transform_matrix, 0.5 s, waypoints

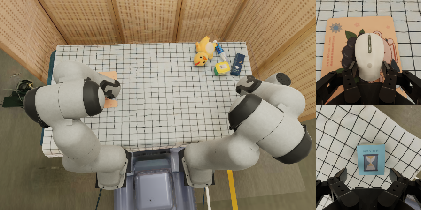R 309 -550 115, 1 2 -100, -85 -52 -2, 85. L 428 327 50, 50 0 -87, 2 -100 2, 51. Camera -47 2 1170, 32 -2 -95, -2 -100 1
right matrix: 0.522 -0.853 0.012 0.309 -0.853 -0.522 0.019 -0.550 -0.010 -0.020 -1.000 0.115; gripper: 0.085
left matrix: 0.866 0.025 0.499 0.428 0.030 -1.000 -0.003 0.327 0.499 0.018 -0.866 0.050; gripper: 0.051

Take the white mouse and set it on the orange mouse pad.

right matrix: 0.543 -0.840 -0.003 0.310 -0.840 -0.543 0.003 -0.565 -0.004 0.001 -1.000 0.095
left matrix: 0.863 0.071 0.501 0.435 0.063 -0.997 0.034 0.343 0.502 0.002 -0.865 0.043; gripper: 0.011
